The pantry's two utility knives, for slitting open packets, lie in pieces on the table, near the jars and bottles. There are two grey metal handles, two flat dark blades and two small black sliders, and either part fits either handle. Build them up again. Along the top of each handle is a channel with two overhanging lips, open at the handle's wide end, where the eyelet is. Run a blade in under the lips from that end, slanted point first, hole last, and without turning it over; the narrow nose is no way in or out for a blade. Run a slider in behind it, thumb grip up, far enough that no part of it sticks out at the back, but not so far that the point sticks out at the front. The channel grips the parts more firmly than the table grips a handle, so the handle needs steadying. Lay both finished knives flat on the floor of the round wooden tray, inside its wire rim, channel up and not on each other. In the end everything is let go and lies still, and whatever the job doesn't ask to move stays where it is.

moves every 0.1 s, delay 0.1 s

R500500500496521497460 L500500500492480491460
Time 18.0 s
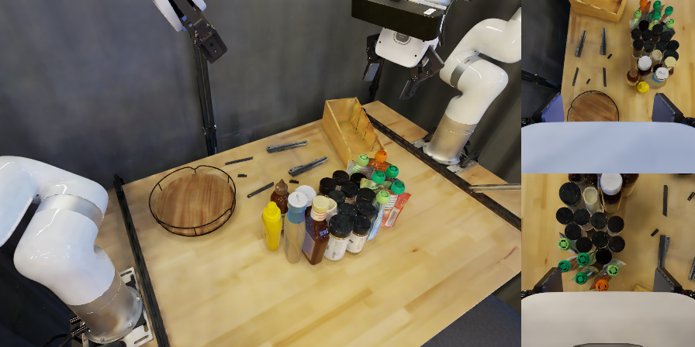C544 R566584397480597484558499419089e675530454 L481546367536585538448485584089e373545310

R500500500491542493460 L500500500483460482460
R501500499490546493464 L500500500481455481460
R500499499491545493483 L500500500482455481467
R501499499491545493493 L500500500482455481479
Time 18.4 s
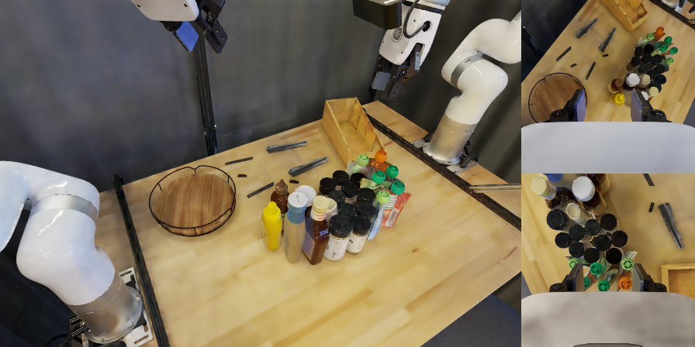C544 R566584397480597484502484401049e676530451 L481546367536585538411520542044e376544302

R500500499490546493500 L500501500482456481489
R501500499490546493500 L500500500482456481500
R501500499491546493500 L500500500482455481500
R501500498495524496500 L500500500490475489500
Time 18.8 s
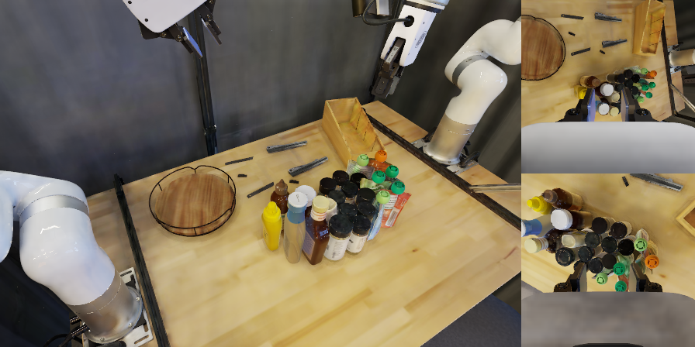C544 R566584398479597484428474436044e678531447 L480546367536585538424550459028e381543291

R501499498499503499500 L501500500499496498500
L500500500
hold
hold
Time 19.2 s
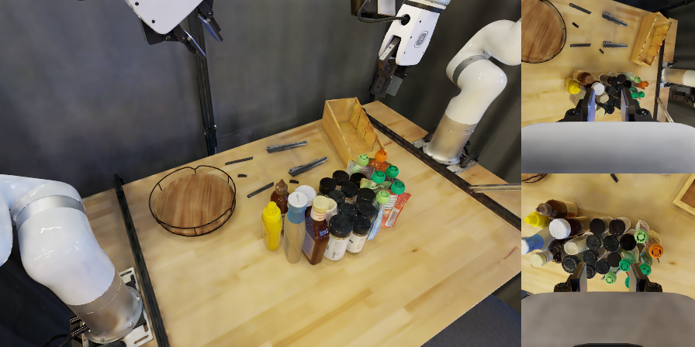C544 R566584397480597484426474438044e678531446 L481546367536585538426551456028e384543288

L502502502499499500500e503498501
L508508510497496501500e510492504
L516517522495492501500e519485508
L523528534493489501500e529479513
L526540544490486502500e538475519
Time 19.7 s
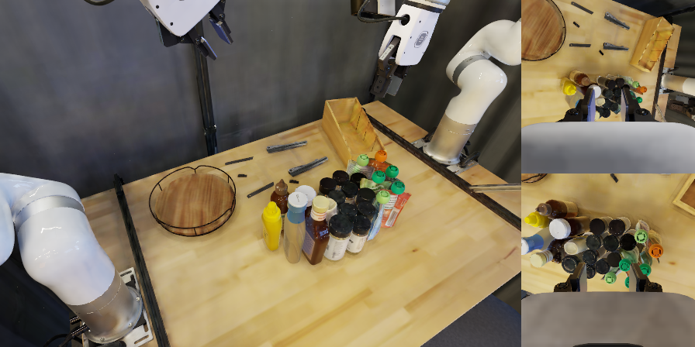C544 R566584397480597484426474438044e678531446 L487551375533587537432549445028e391538292

L526553552488483503500e545473526
L524564559487480503500e550475534
L518576563486477502500e553479541
L509587565485475503500e554484548
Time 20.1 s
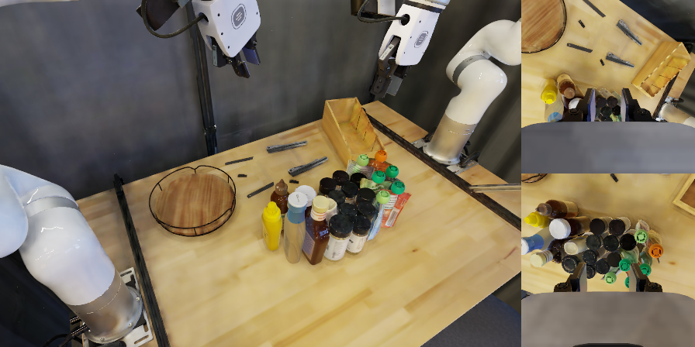C544 R566584397480597484426474438044e678531446 L497574399522593530452537420028e409530304

L499597563484474504500e553491555
L490604559485473503500e549499559
L480608552486473503500e543506560
L471608542487474504500e537513560
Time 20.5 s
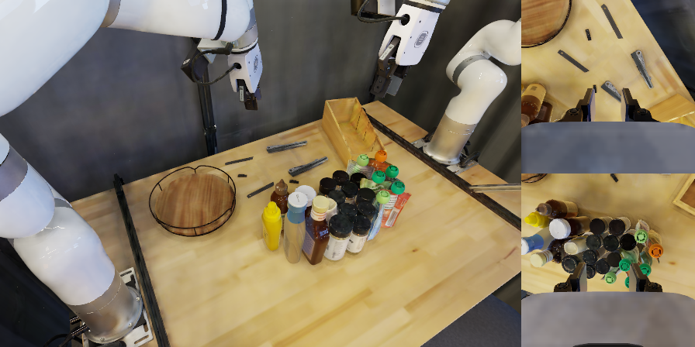C544 R566584397480597484426474438044e678531446 L494613424511598517487518403028e428528325

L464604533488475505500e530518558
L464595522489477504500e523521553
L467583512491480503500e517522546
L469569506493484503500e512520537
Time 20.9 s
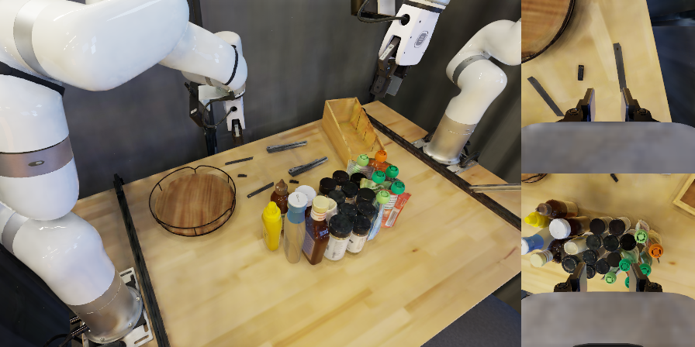C544 R566584397480597484426474438044e678531446 L480651435503600505521505402028e438535345

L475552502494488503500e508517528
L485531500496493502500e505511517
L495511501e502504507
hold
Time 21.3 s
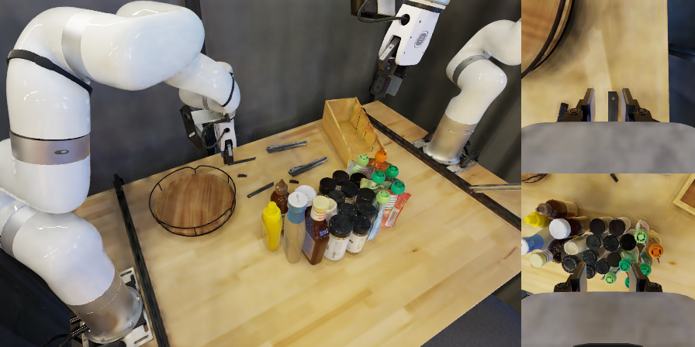C544 R566584397480597484426474438044e678531446 L473665436500600500532500405028e441540354

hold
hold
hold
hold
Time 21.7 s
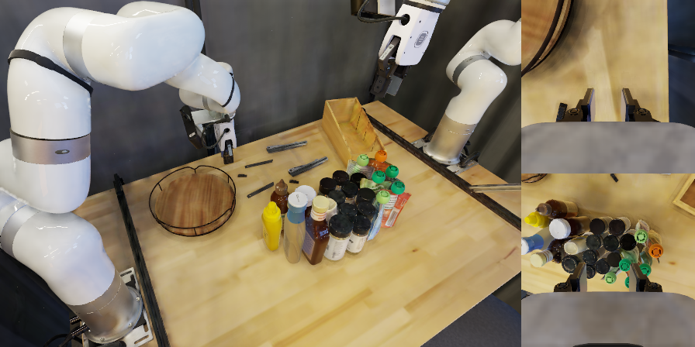C544 R566584397480597484426474438044e678531446 L473665436500600500532500405028e441540354

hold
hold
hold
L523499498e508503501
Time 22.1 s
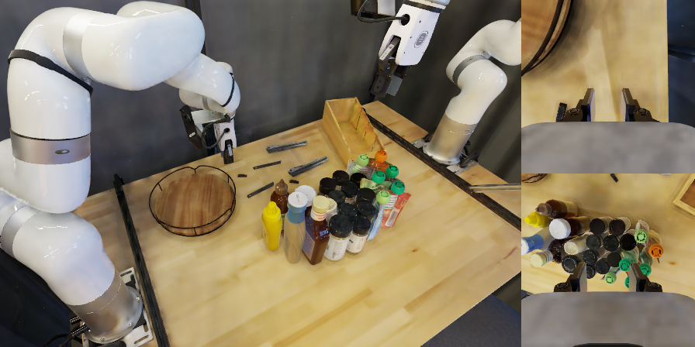C544 R566584397480597484426474438044e678531446 L473665436500600500532500405028e442540354

L566498492e523510502
L579497488e527512502
L544499493500503500500e515507501
L507500501
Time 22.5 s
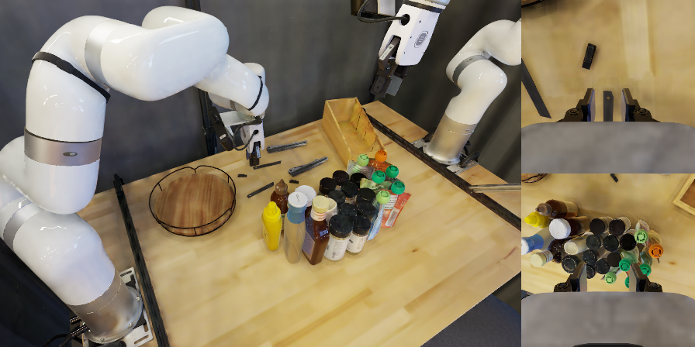C544 R566584397480597484426474438044e678531446 L496664432500600500532500405028e448543355

L498501502
hold
hold
R497502501499502500500e499500500
R491506505498506498500e493498501
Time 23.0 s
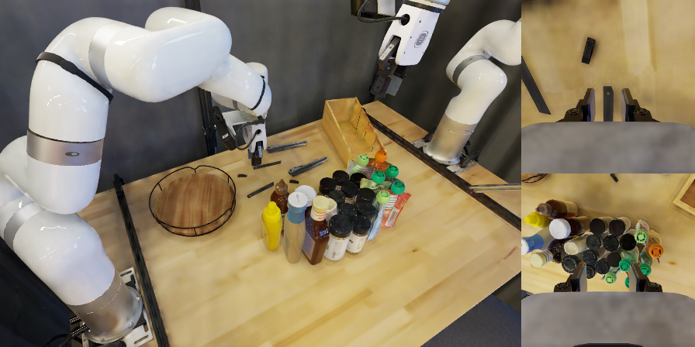C544 R566584397479596484425474439044e677531446 L495664433499600500532500405028e449543355

R483513510496512496500e484496503
R474521515493518494500e476494504
R468530521492524491500e469494504
R464539527492529489500e462494504
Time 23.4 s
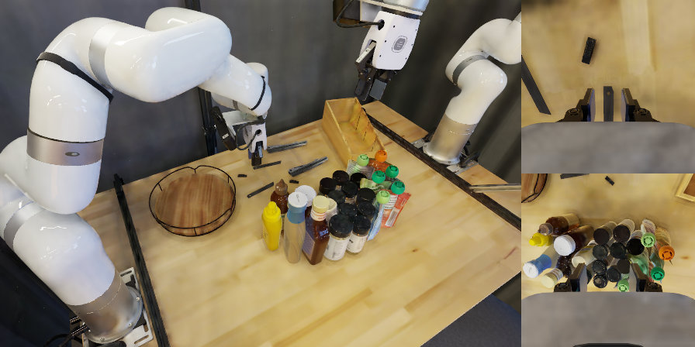C544 R556591403482596480410476463044e668529448 L495664433499600500532500405028e449543355

R462547532493532488500e458496504
R463556538494535487500e455498503
R465564544495537487500e452501501
R470570549498538487500e452504499
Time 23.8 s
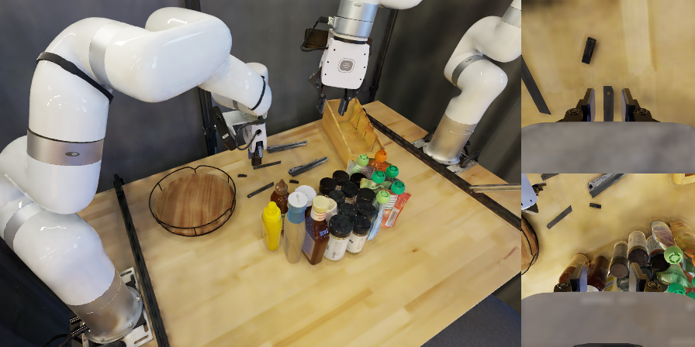C544 R540612417487597478402490515044e651528448 L495664433499600500532500405028e449543355

R477573553501539487500e451508497
R484573554502537487500e453510496
R491571557504535489500e456513494
R496565559506534491500e460514493
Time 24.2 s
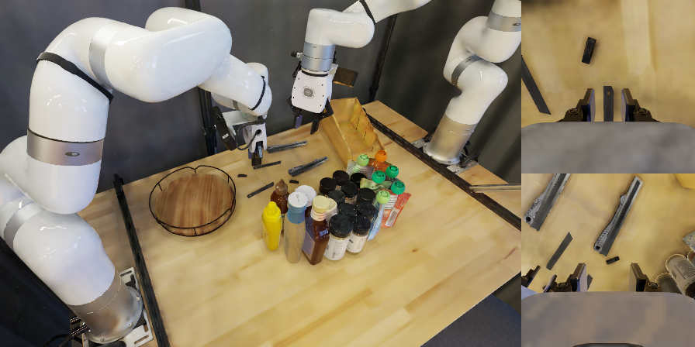C544 R532641438493599486425504566044e633532447 L495664433499600500532500405028e449543355

R501557556507531492500e465515494
R504548550508526493500e470514494
R506537541507520495500e477512494
R505526531505514497500e484509495
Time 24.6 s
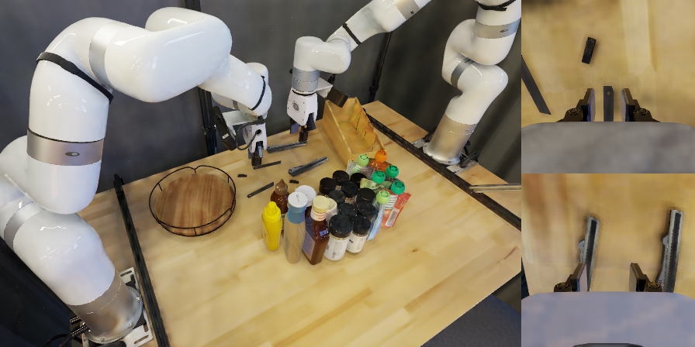C544 R533660458499600497456502590044e621537445 L495664433499600500532500405028e449543355

R504515520503508499500e491506497
R502506507502503500500e497502499
hold
hold
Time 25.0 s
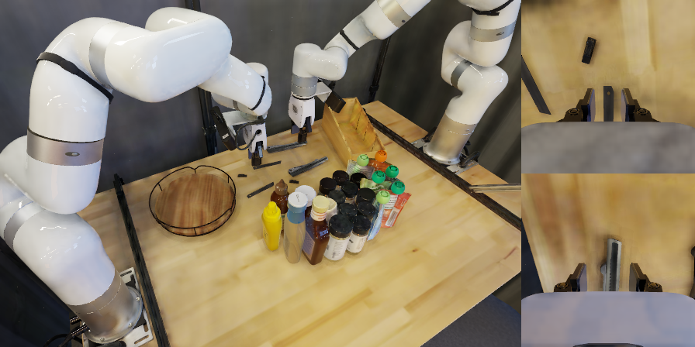C544 R534664463499600501463499593044e618539444 L495664433499600500532500405028e449543355

hold
hold
L500506500e502502501
L500519499e507507505
L499523499500501500500e509508506
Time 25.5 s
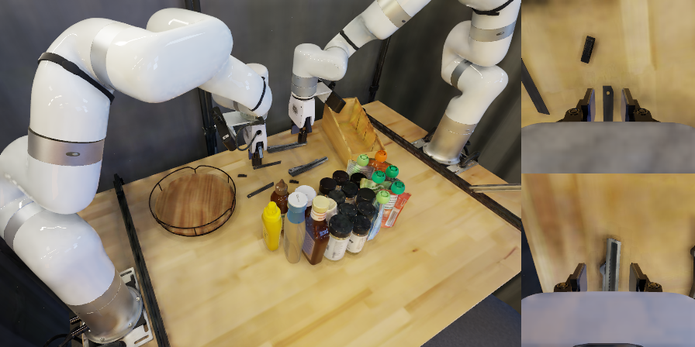C544 R533664463499600501463499593044e618539444 L496667433500600501532501405028e449544356

L497515498e505505503
L498504500
hold
hold
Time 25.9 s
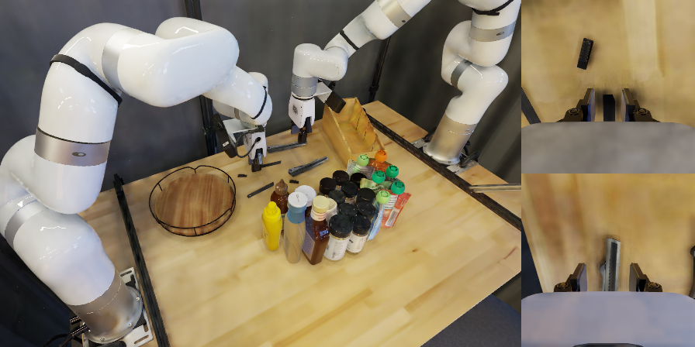C544 R533664463499600501463499593044e617539444 L495671433499600500531500405028e451546357

hold
L500501500
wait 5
Le500500500
Le500500500
Le500500500
Le500500500
hold
hold
hold
hold
R500506499e496503499
R500518496500502500500e489507497
R502522495e487508497
R503514496e492505498
R501504499
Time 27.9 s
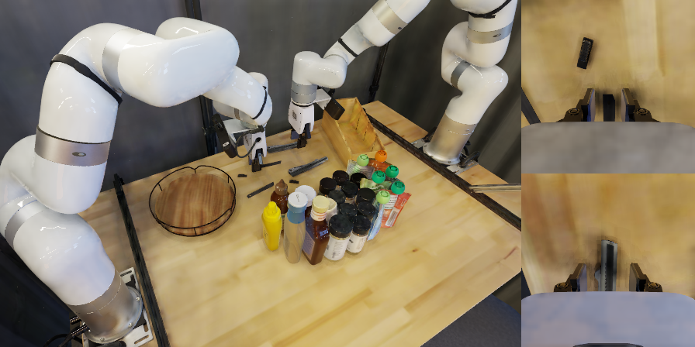C544 R534670462499600501464499593044e615541443 L495671433499600500531500405028e451546357

hold
hold
hold
R500500500500500499460 L500499500500500500482
R500500500500500500460 L500499500500500500482
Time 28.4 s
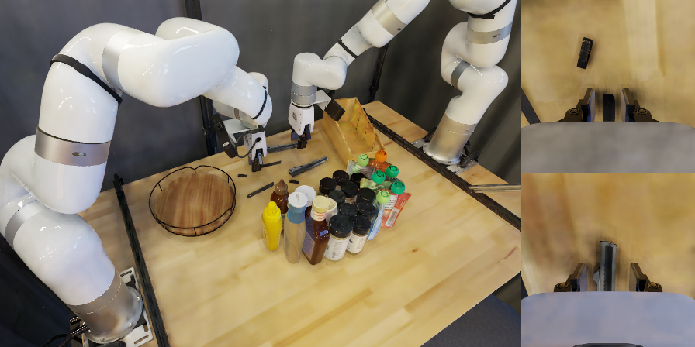C544 R534670462500600500464500593034e615541443 L495671433499600500531500405023e451546357

R499500501500500500467 L500500500500500500487
R502502500500500499482
R501501500500500499482
R502501500500500500482
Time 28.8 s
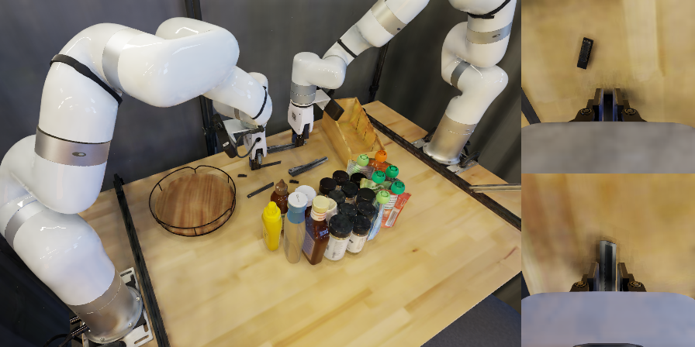C544 R533670462499600501464499593019e615541443 L495671433499600500531500405010e451546357

hold
hold
hold
hold
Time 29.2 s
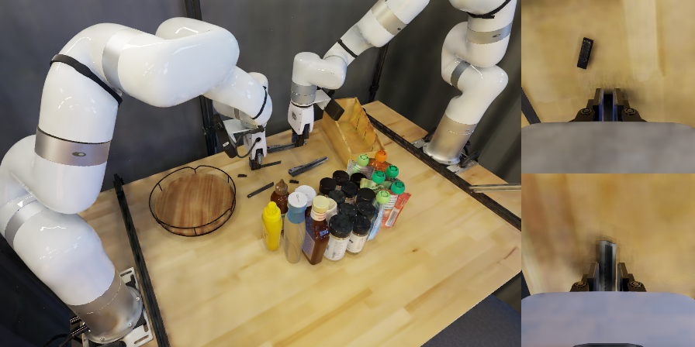C544 R533670462499600501464499593019e615541443 L495671433499600500531500405010e451545356

hold
L500494500
L500488500
L501485501
L501491501
L501497501
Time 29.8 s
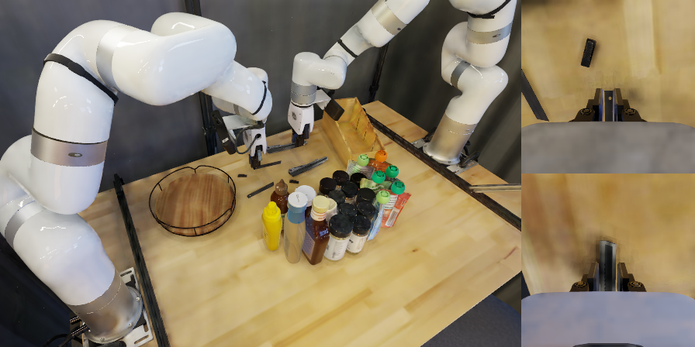C544 R533670462499600501464499593019e615541443 L496667432500600500531500405010e450544355

hold
hold
L500494501500500500518
L500488501500500500518
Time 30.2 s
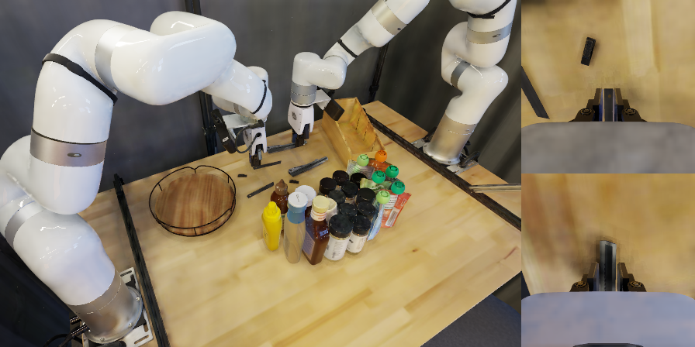C544 R533670462499600501464499593019e615541443 L495666432499600499531500405014e450544355

L501484502501500500513
L501488501
L500495500
hold
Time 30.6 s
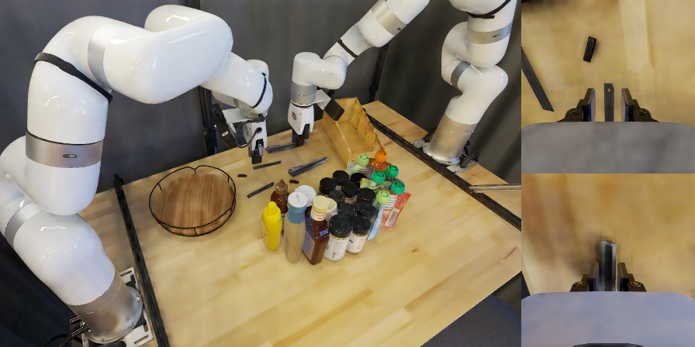C544 R533670462499600501464499593019e615541443 L496662433499600500531501405027e449542353

hold
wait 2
L500509499e502503503
L500527497e506509509
L499533494e508511511
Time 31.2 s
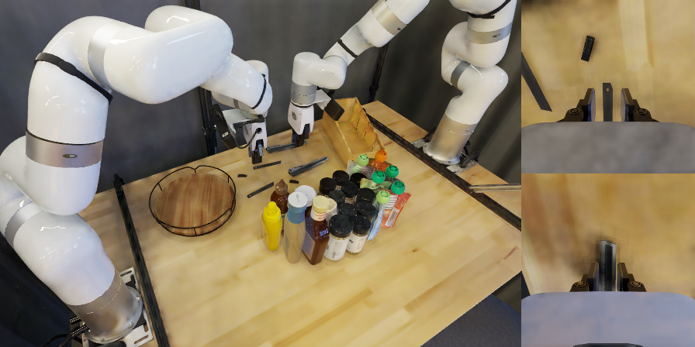C544 R533670462499600501464499593019e615541443 L496666433500600502531502405027e450543354

L498521493e505507506
L499506498
hold
hold
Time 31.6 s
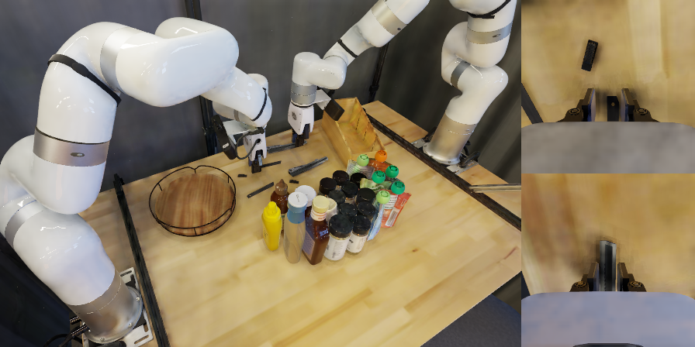C544 R533670462499600501464499593019e615541443 L495671431499600500531501405027e451545356

hold
L501500500500500500482
L501500500500500500482
L500500500500500500487
hold
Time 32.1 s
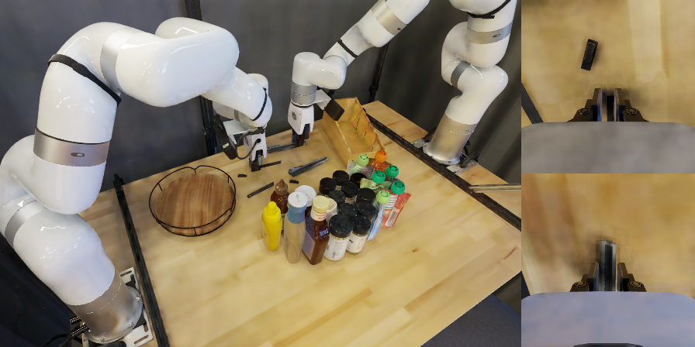C544 R533670462499600501464499593019e615541443 L495671432499600500531501405010e451545356

hold
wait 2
L500494500
L500488500
L501485501
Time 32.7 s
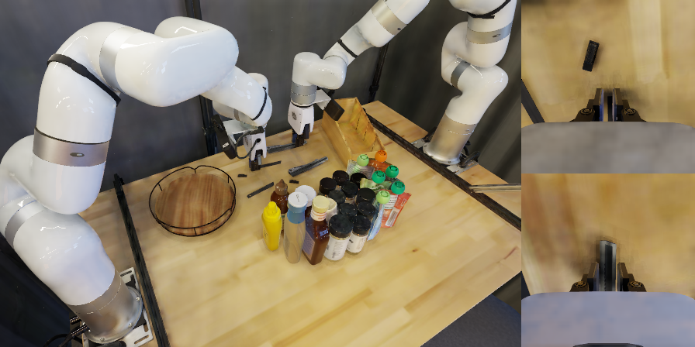C544 R533670462499600501464499593019e615541443 L495669431499600500531500405009e451545355

L501490501
L501496501
hold
hold
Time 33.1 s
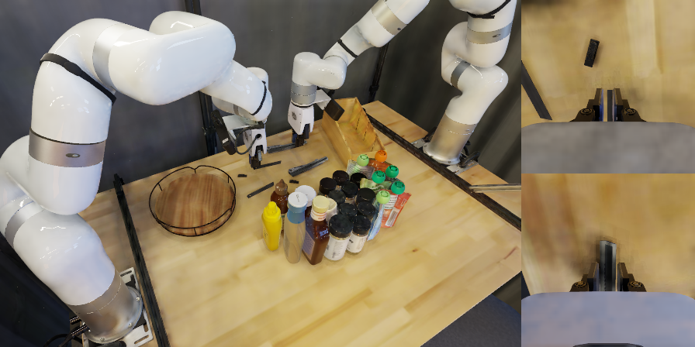C544 R533670462499600501464499593019e615541443 L495667431499600500531501405009e450543354

hold
L500494500500500500518
L500488500500500500518
L501484501500500499513
L501489501
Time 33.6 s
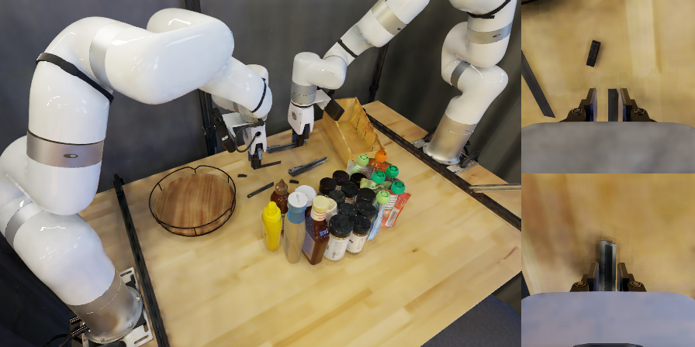C544 R533670462499600501464499593019e615541443 L495663431499600500531500405026e449542353

L500495501
hold
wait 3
L500509500e503504504
L500527500e508510510
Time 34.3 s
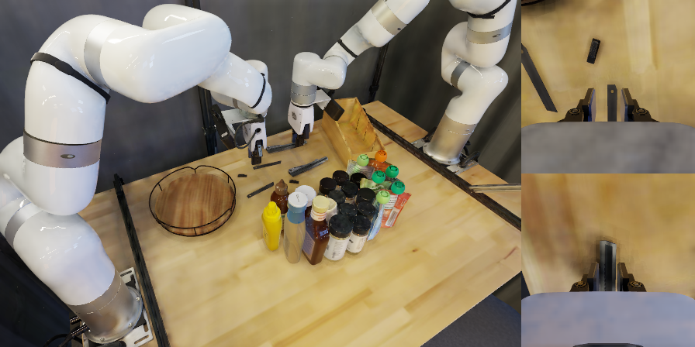C544 R533670462499600501464499593019e615541443 L496662432500600501531501405027e449543354

L499534499e509513513
L498521497e505508508
L499506499
L500500500
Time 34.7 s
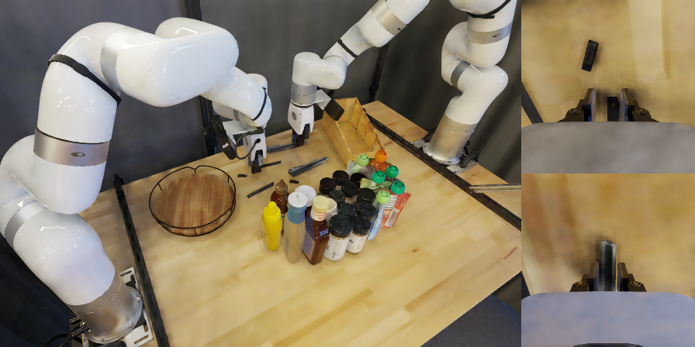C544 R533670462499600501464499593019e615541443 L495671431500600500531500405027e451545356

hold
hold
L501500500500500500483
L500500500500500500483
L500500500500500500488
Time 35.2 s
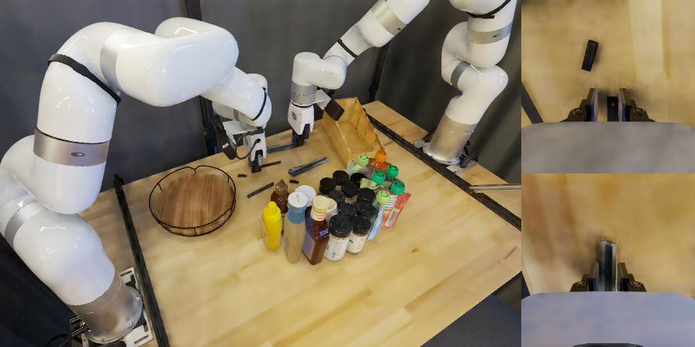C544 R533670462499600501464499593019e615541443 L495671431500600500531500405013e451545356

hold
hold
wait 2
L500494500
L500488500
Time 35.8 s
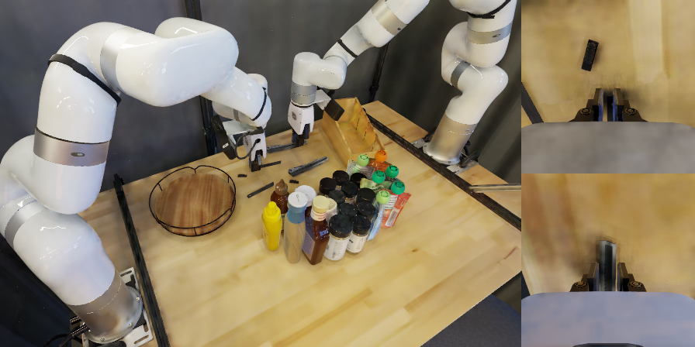C544 R533670462499600501464499593019e615541443 L495671431500600499531500405011e451545356

L501484501
L501490501
L501496501
hold
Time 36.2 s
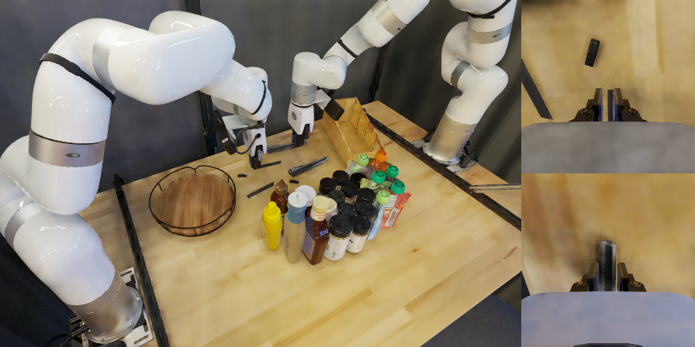C544 R533670462499600501464499593019e615541443 L496667431500600500531500405011e450543354

hold
R500500500500500499522 L500500500500500500517
R500500500500500499522 L500500500500500500517
R500501500500500500519 L500500500500500500512
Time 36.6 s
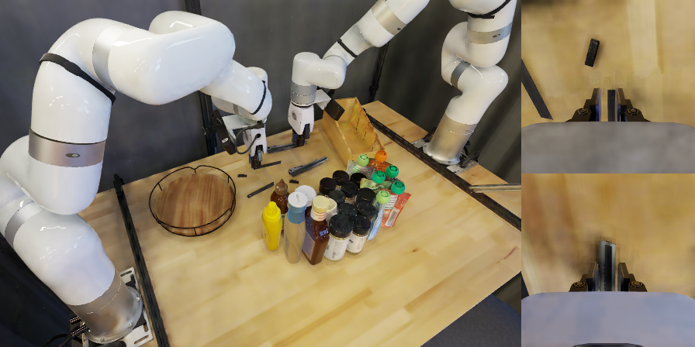C544 R534670462500600501464500593034e615541443 L496667431500600500531500405024e450543354

R499500500500500500506
R498498500
R498498500
hold
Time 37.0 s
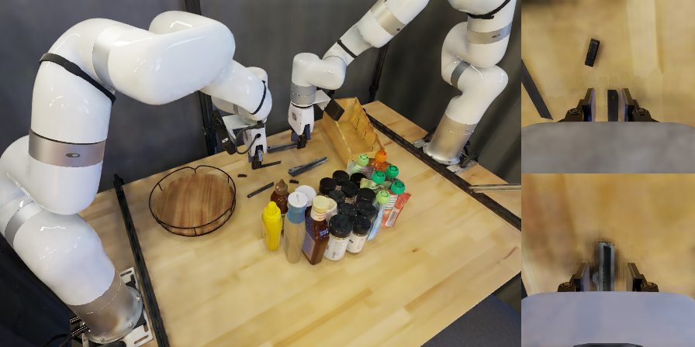C544 R534670462500600501464500593039e614541443 L496667431500600500531500405027e450544355

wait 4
L500506502e502503503
L499516505e505508508
L499519504e506510510
L498512502e503506506
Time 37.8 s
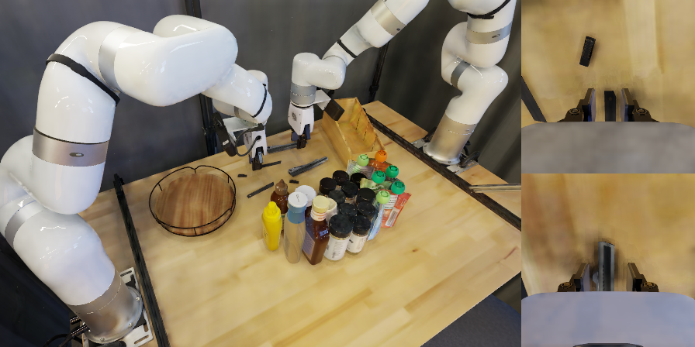C544 R534670462500600501464500593039e615541443 L495671432500600500531500405027e451545356

L499503501
hold
hold
hold
L500501500
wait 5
R500501502e499500501
R499503505500497500500e498501501
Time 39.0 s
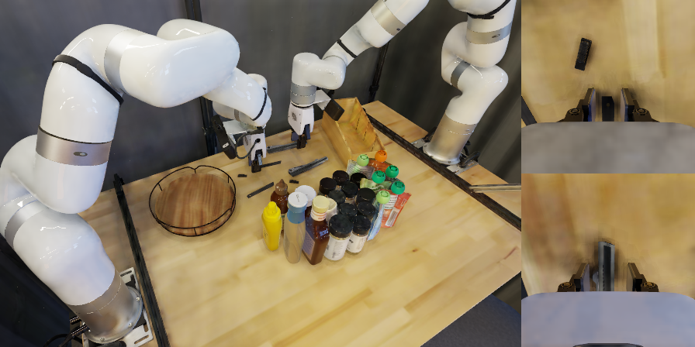C544 R534670462500600501464500593039e614541443 L495672433500600500531500405027e451546357

R499504505500496500500e497502501
R500503502e498501500
hold
hold
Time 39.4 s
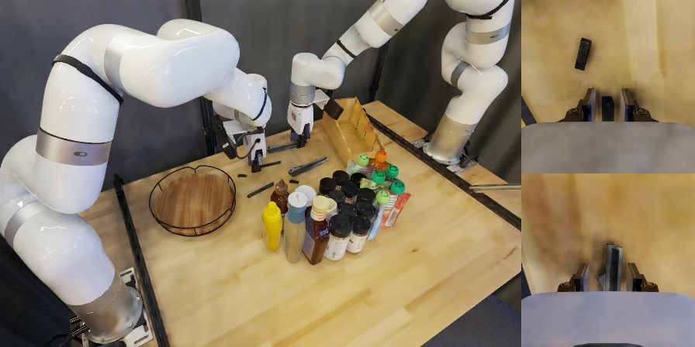C544 R533671463500600501461500592039e614542443 L495672433500600500531500405027e451546357

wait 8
R500500500500500500461 L500500500500500500483
R500500500500500500461 L500500500500500500483
R500500500500500500472 L500500500500500500487
R500500500500500500476
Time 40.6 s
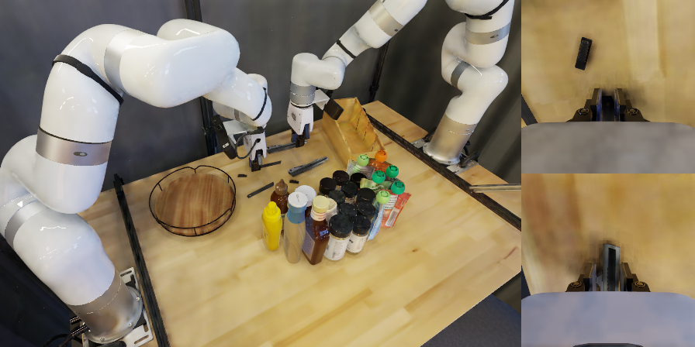C544 R533671463500600501461500592025e614542443 L495672433500600500531500405013e451546357

R500500500500500500476
R500500500500500500476
L500500500500500500507
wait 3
L500494500
L500488500
L501484501
L502489502
